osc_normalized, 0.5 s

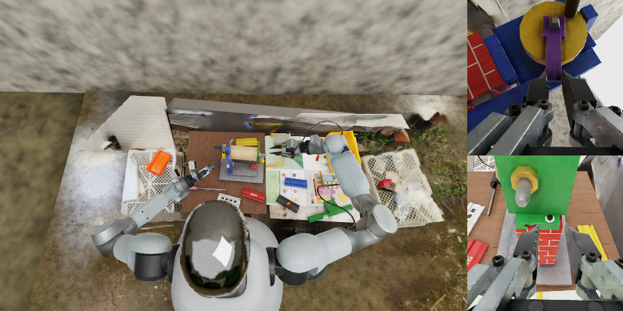R 475 -205 236, 7 86 -50, 100 -7 2, 23. L 416 51 218, 47 -83 29, -48 3 88, 13. Camera 63 -34 1337, 33 1 -94, 3 -100 0

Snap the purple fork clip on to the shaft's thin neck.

[0.000, 0.000, 0.000, 0.000, 0.000, 0.000, 0.49, 0.000, 0.001, 0.002, -0.001, -0.003, 0.011, 0.26]
